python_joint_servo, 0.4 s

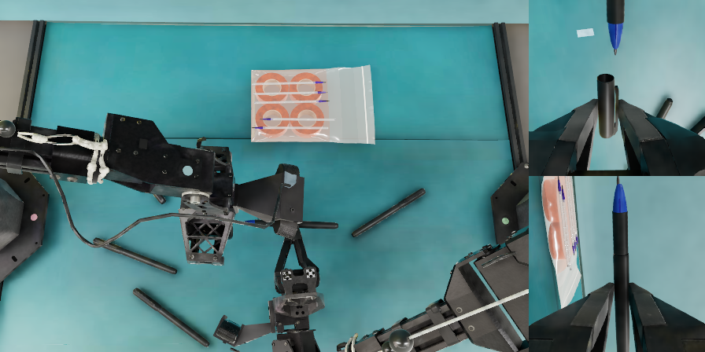R joints 31 46 -3 -73 107 45, -32 -31 104, 99 10 1, -1 1 100, 9. L joints -1 10 13 0 67 2, -12 80 108, 0 0 -100, -100 5 0, 12. Camera -167 7 801, 30 0 -95, 1 -100 0
right.servo_j([0.533, 0.803, -0.049, -1.273, 1.867, 0.787])
right.gripper.move(0.009)
left.servo_j([-0.025, 0.169, 0.229, -0.003, 1.171, 0.027])
left.gripper.move(0.012)

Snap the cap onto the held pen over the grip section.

right.gripper.move(0.000)
left.servo_j([-0.036, 0.171, 0.213, 0.006, 1.173, 0.026])
left.gripper.move(0.000)
